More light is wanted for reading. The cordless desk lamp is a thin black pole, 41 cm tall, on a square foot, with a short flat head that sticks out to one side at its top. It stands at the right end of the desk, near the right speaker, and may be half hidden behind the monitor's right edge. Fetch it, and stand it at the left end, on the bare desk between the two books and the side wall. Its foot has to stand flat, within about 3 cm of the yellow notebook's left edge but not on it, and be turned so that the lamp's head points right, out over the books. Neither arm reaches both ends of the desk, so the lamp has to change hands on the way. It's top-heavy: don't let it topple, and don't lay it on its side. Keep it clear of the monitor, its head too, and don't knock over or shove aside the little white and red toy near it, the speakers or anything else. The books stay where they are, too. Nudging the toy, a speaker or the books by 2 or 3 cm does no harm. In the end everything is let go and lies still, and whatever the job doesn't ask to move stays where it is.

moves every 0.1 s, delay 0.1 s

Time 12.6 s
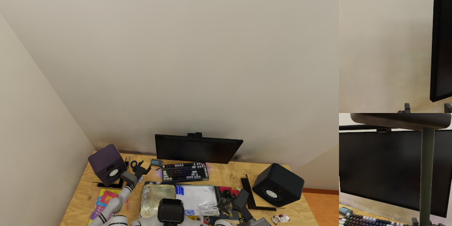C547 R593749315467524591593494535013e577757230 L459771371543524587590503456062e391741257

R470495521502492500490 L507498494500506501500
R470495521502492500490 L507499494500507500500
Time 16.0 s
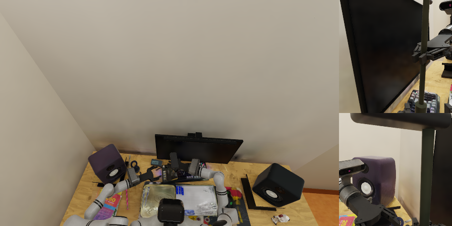C547 R498749362410524536536494593013e582759289 L482766354586522545544509411062e387736270

R493493504501499501490 L501500499500501501500
R492494504 L502500499
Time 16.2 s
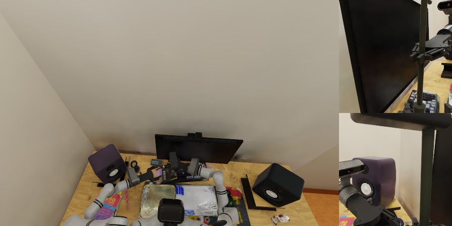C547 R497749363410523536536494593013e582758290 L483766354587522545544509411062e387735270

R494494503 L502500498500502500500
R497494502 L501500498
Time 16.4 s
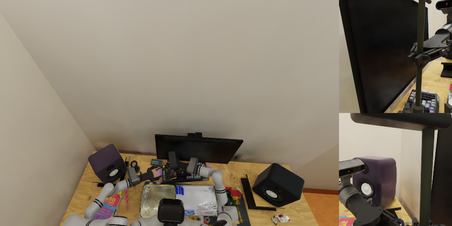C547 R496749363410524535535494593013e582758291 L483766354587522544543509410062e387735270

R498494501
R498495501
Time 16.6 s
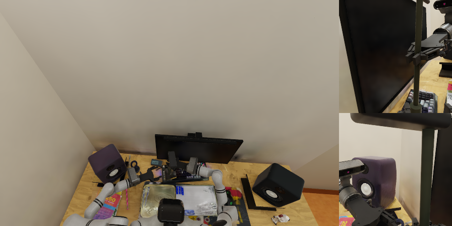C547 R496749364410524535535494593013e582758291 L483766353587522543542509410062e387735271

R498495501
R498494500
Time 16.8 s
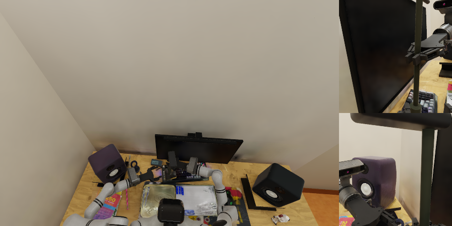C547 R496748364410524536535494593013e582758291 L483766353587522543542509410062e387735271

R498495499
R499496499
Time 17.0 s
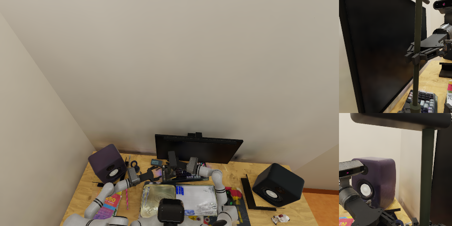C547 R495748364410523536535494593013e581758291 L483766353587522543542509410062e387735271

R500498500
hold
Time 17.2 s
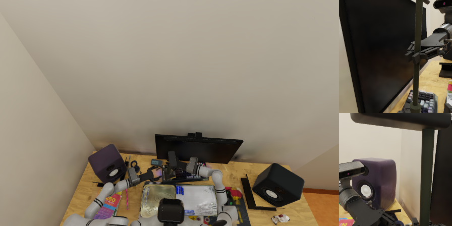C547 R495747364409523536535494593013e581758291 L483766353587522543542509410062e387735271

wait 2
L508500504
L516500509
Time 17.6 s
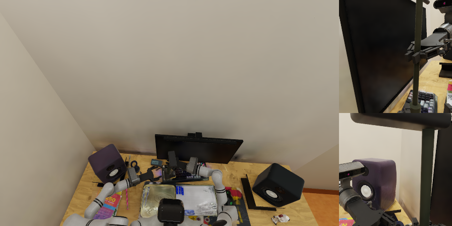C547 R495747364409523536535494593013e581758291 L483766354587522543542509410062e387735272

L524501511501501500500
L528500513
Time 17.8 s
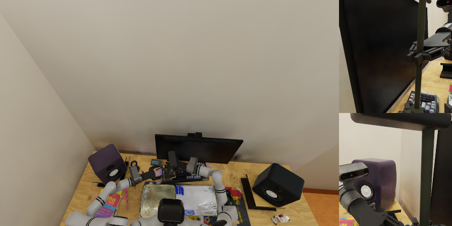C547 R495747364409522536535494593013e581758291 L487766356587522543542509410062e388736275

L518500508
L515499507
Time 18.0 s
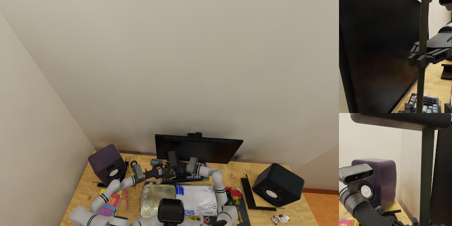C547 R495747364409522536535494593013e581758291 L492766359588522543542509410062e389737280

L517502508
L518500508
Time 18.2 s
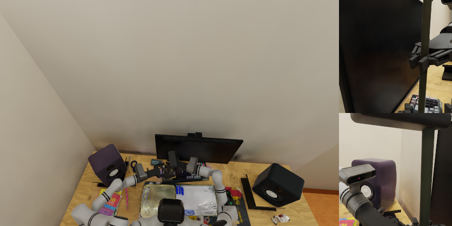C547 R495747364409522536535494593013e581758291 L495766360588522543542509410062e390737283

L512500505
L510500504
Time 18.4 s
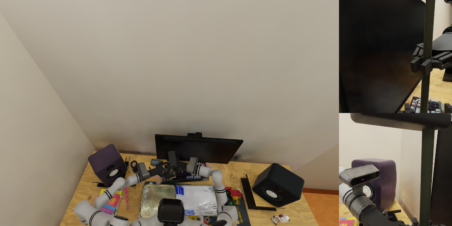C547 R495747364409522536535494593013e581758291 L498766362588522543542510410062e391738286

L509501503
L508501503
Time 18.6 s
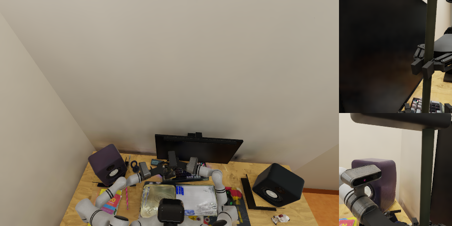C547 R495747364409522536535494593013e581758291 L500766363588522543542510410062e392738288

L507502503
L507502503
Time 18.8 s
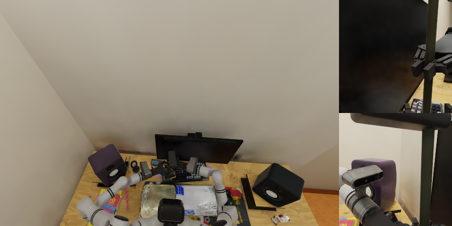C547 R495747364409522536535494593013e581758291 L502766364588522543542510410062e393738289

L507501502
L507501502
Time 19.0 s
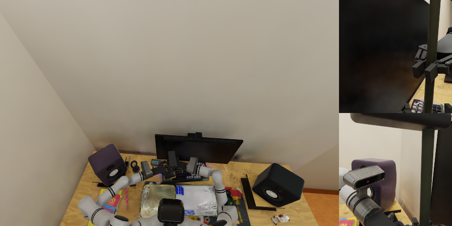C547 R495747364409522536535494593013e581758291 L503766364588522543542510410062e394738291

L504501501
hold
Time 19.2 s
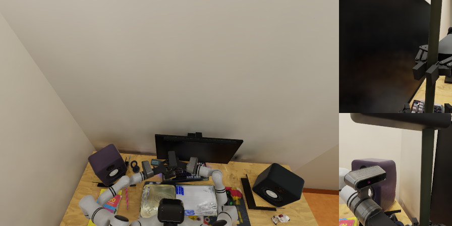C547 R495747364409522536535494593013e581758291 L504766365588521543542510410062e394738292

hold
hold
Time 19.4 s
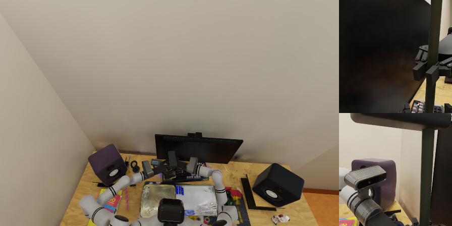C547 R495747364409522536535494593013e581758291 L504766365588522543542510410062e394738292

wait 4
L500500500500501500460
L500500500500501500460
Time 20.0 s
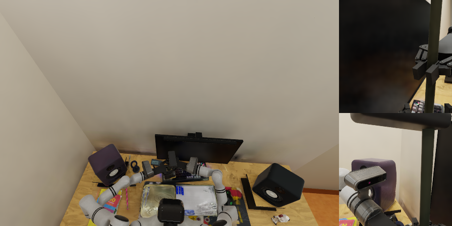C547 R495747364409522536535494593013e581758291 L504766365588522543542510410056e394738292

L500499501500500500460
L501499500500500500470
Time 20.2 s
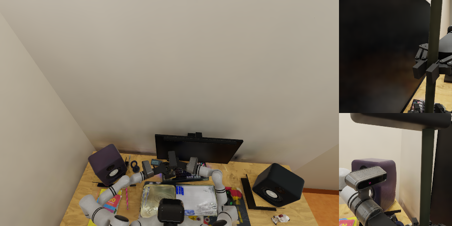C547 R495747364409522536535494593013e581758291 L504766365588522543541510409024e394738292

L501500499500500500483
L500500499500501500487
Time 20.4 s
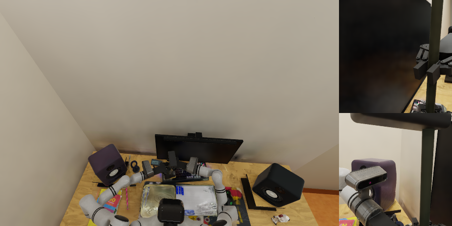C547 R495747364409522536535494593013e581758291 L504766365588522543542510410014e394738292

L500500499500501500487
L500500499500500500487
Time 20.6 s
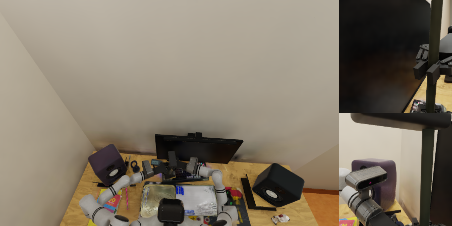C547 R495747364409522536535494593013e581758291 L504766365588522542541510409014e394738292

hold
hold
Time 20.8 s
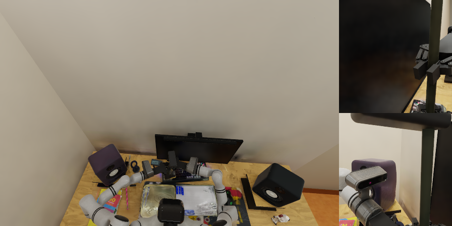C547 R495747364409522536535494593013e581758291 L504766365588522543541510410014e394738292

hold
hold
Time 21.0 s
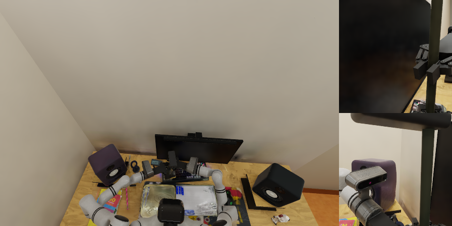C547 R495747364409522536535494593013e581758291 L504766365588522543541510410014e394738292

R500500500500499500540
R500500500500499500540
R500503500500500499540
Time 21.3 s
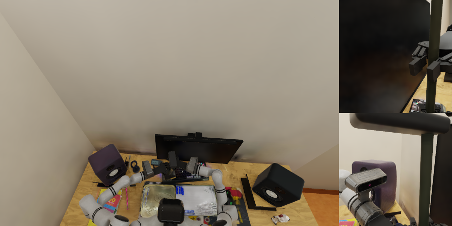C547 R495746364409521535535493594029e581758292 L504767364588522542541510409014e394738292

R500505499500500499522 L500497503
R499503498499499499509 L500497502
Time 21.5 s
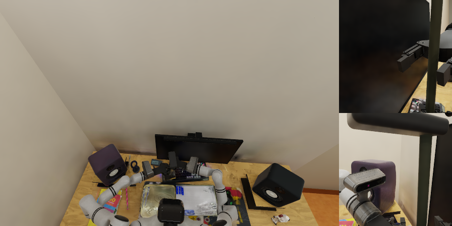C547 R495746364409522536535493593056e581758292 L504767364588523542541510409014e394738292

R499502499 L500497502
L501498501
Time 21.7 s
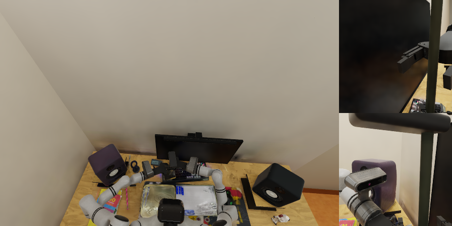C547 R495747364409522535535493594060e581758292 L504766365588522542541510409014e394738292

hold
hold
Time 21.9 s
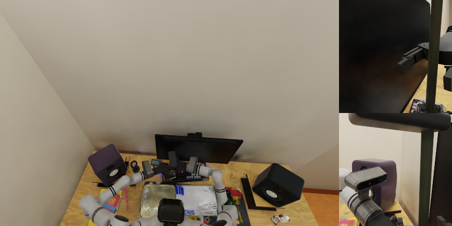C547 R495747364409522535534493594061e582758292 L504766365588522542541510409014e394738292

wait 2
R511500495
R521500491
R529499490 L491501496500498500490
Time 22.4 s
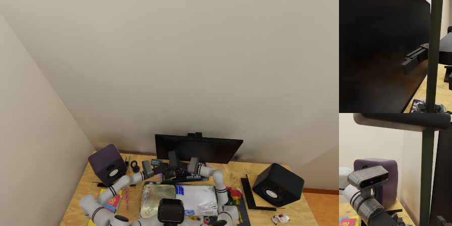C547 R498747362409523534534494594061e583757291 L504766365588522542541510409014e394738292

R530499488 L483501492500496500490
R531500488 L473503489500493501490
